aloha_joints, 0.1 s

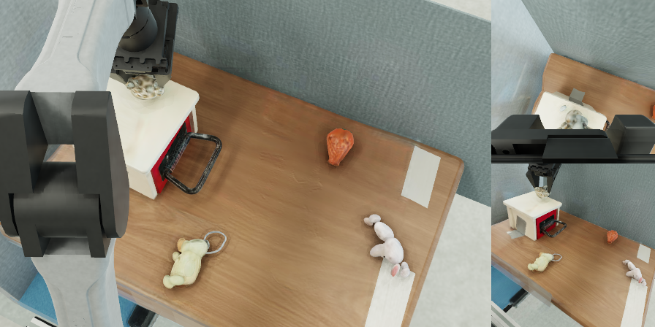R joints 25 118 104 -56 2 4, 399 182 134, 32 11 -94, 35 -94 1, 39. Camera 1 -162 846, 43 20 -88, 43 -90 0
[0.433, 2.066, 1.812, -0.973, 0.035, 0.073, 0.53]

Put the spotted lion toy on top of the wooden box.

[0.441, 2.092, 1.796, -0.948, 0.033, 0.062, 0.45]
